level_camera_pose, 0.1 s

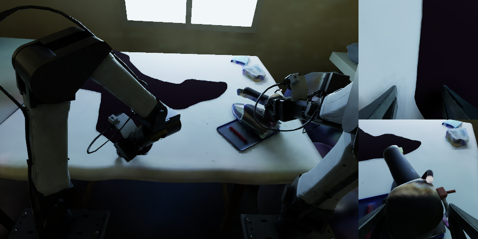R 335 408 574, -24 45 86, 96 -4 29, 71. L -164 526 473, -54 76 36, 57 1 82, 50. Camera 542, 2 64 77, 100 -2 0
R584602393476545586596496529071 L459631368446576536557501582050

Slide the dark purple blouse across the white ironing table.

R584602394476545586596496529072 L458627370448576539561501579054
